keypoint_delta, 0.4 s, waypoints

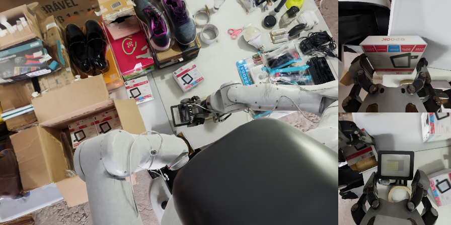R 70 989 156, -63 77 -13, -20 1 98, 98. L 14 1048 0, 0 100 0, -56 1 83, 118. Camera 1069, 0 99 16, 100 0 0

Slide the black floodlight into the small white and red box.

R538510478529500504500499408 L500500500504499496497499504
